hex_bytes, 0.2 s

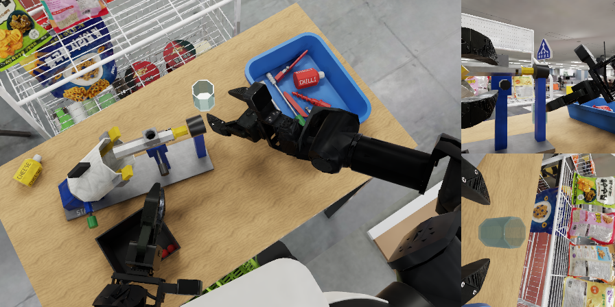R -31 1013 500, -66 48 57, 65 0 76, 79. L -152 906 244, 14 0 99, 0 100 0, 38. Camera 1077, 0 94 34, 100 0 0

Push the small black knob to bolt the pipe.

8008008008008008002417F484C81A81783D80097E
